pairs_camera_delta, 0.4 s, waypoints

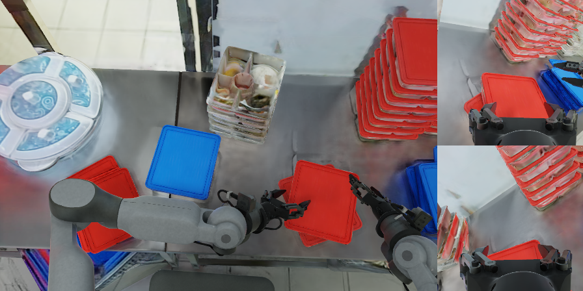R 412 105 1097, -8 -47 88, 83 45 32, 87. L 222 145 1085, 71 -20 67, 70 27 -66, 84. Camera 1261, 0 -41 -91

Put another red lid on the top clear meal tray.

R: position x=-1 y=+0 z=+0 rotation rx=+0.0 ry=-0.1 rz=-0.1 grip=+1 | L: position x=-141 y=-56 z=+56 rotation rx=+3.2 ry=-10.0 rz=-7.2 grip=+1
